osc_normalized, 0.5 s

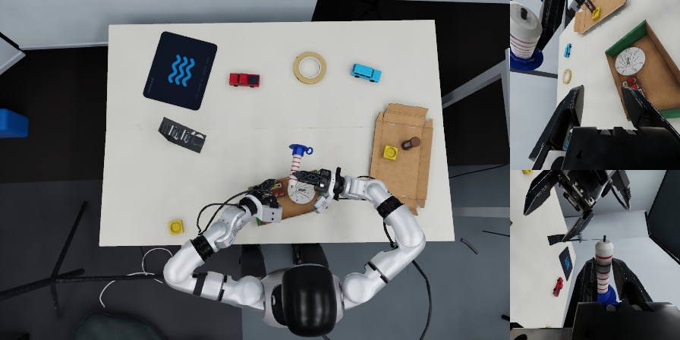R 311 -3 261, 26 97 4, 3 -5 100, 22. L 278 56 183, 46 -65 -61, -76 6 -64, 53. Camera 224 109 1222, 11 0 -99, -4 -100 0

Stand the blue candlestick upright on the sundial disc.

[-0.011, 0.029, 0.022, -0.004, 0.095, 0.043, 1.00, 0.166, 0.003, 0.209, -0.212, -0.438, -0.288, -0.33]
